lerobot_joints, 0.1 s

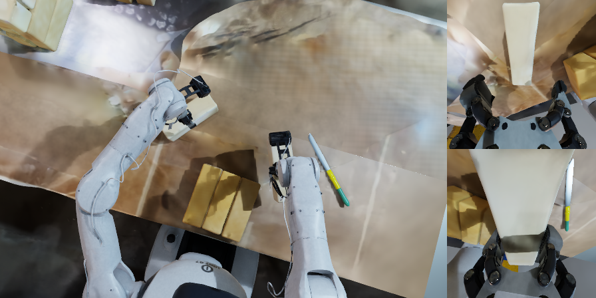R joints -121 92 103 -82 76 -4 57, 479 -159 207, 7 1 -100, 39 -92 1, 79. L joints -21 -66 22 -49 -20 -18 -80, 573 233 189, 6 -4 -100, -63 -78 0, 120. Camera 412 31 1331, 6 2 -100, 28 -96 0
{"right_j1.pos": -120.7, "right_j2.pos": 91.7, "right_j3.pos": 103.4, "right_j4.pos": -81.8, "right_j5.pos": 76.2, "right_j6.pos": -3.7, "right_j7.pos": 56.7, "right_grip.pos": 66, "left_j1.pos": -21.4, "left_j2.pos": -66.0, "left_j3.pos": 21.7, "left_j4.pos": -49.3, "left_j5.pos": -19.6, "left_j6.pos": -18.0, "left_j7.pos": -80.3, "left_grip.pos": 100}

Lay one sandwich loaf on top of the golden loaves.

{"right_j1.pos": -116.2, "right_j2.pos": 91.9, "right_j3.pos": 106.4, "right_j4.pos": -89.2, "right_j5.pos": 80.2, "right_j6.pos": 2.7, "right_j7.pos": 54.3, "right_grip.pos": 63, "left_j1.pos": -21.4, "left_j2.pos": -66.0, "left_j3.pos": 21.7, "left_j4.pos": -49.3, "left_j5.pos": -19.6, "left_j6.pos": -18.0, "left_j7.pos": -80.3, "left_grip.pos": 100}
